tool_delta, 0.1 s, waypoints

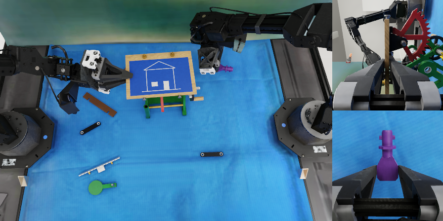R 181 707 444, 42 90 -12, -27 -1 -96, 31. L -102 538 300, 98 0 -17, 0 100 1, 6. Camera 771, 0 93 36, 100 0 0

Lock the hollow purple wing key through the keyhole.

R499499492500498500487 L501499500500500500494
